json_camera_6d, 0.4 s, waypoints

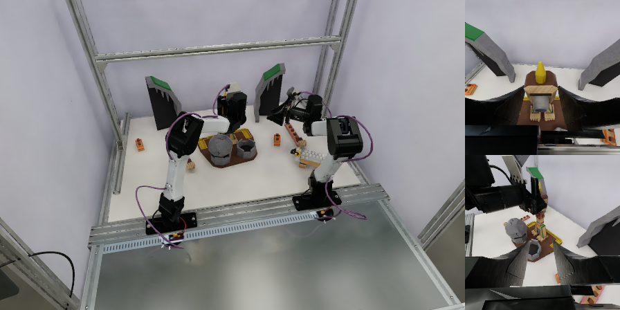R 174 -184 1304, -92 -29 26, 39 -64 66, 49. L -31 -234 1359, -32 -61 73, 95 -21 24, 72. Camera 999, 0 -73 -69
{"right": {"position": [0.174, -0.184, 1.304], "rotation": [0.028, -0.711, -0.703, 0.387, -0.641, 0.663], "gripper": 0.049}, "left": {"position": [-0.031, -0.234, 1.359], "rotation": [-0.007, -0.766, -0.643, 0.946, -0.213, 0.244], "gripper": 0.072}}

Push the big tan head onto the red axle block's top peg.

{"right": {"position": [0.174, -0.184, 1.304], "rotation": [0.028, -0.711, -0.703, 0.387, -0.641, 0.663], "gripper": 0.050}, "left": {"position": [-0.034, -0.237, 1.353], "rotation": [-0.019, -0.747, -0.664, 0.938, -0.244, 0.248], "gripper": 0.031}}
